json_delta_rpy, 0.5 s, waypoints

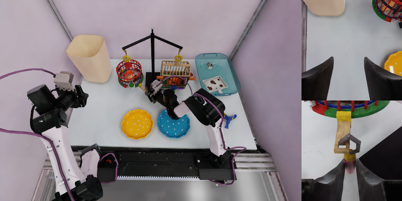R 397 59 79, 65 75 -8, 76 -65 3, 16. L 248 355 286, 90 -11 -42, -12 -99 0, 48. Camera -123 9 849, 51 3 -86, 1 -100 -3

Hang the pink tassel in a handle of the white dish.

{"right": {"position": {"x": 1.6, "y": 2.1, "z": -6.7}, "rotation": {"roll": 0.7, "pitch": -0.7, "yaw": 0.0}, "grip": 0.00}, "left": {"position": {"x": 0.0, "y": -0.1, "z": 0.1}, "rotation": {"roll": 0.1, "pitch": 0.0, "yaw": -0.1}, "grip": 0.57}}
